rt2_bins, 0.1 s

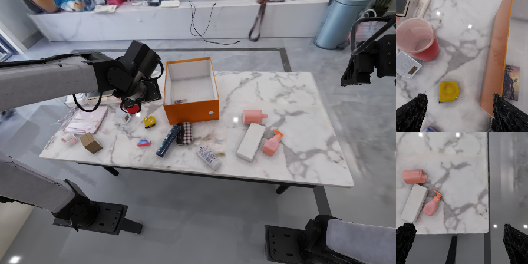R 279 -360 307, 46 -2 -89, -2 -100 1, 94. L 366 202 157, 59 25 -76, 41 -91 2, 71. Camera -41 -76 552, 56 15 -81, 14 -99 -8

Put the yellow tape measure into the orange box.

0 128 128 128 128 128 128 0 126 131 117 130 134 130 60
